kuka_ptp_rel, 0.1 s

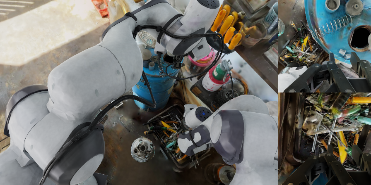R joints -1 40 -1 -143 -32 186 -25, 408 -199 222, 3 4 -100, -82 57 0, 39. L joints -14 23 -18 -89 13 111 56, 592 -61 608, 2 8 -100, 100 -5 2, 33. Camera 162 1 1286, 36 9 -93, 20 -98 -1

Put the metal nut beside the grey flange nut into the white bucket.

R: GRIP(38.9)
L: PTP_REL {A1 -0.81, A2 0.31, A3 0.16, A4 -0.19, A5 2.19, A6 0.15, A7 1.85}
L: GRIP(33.9)
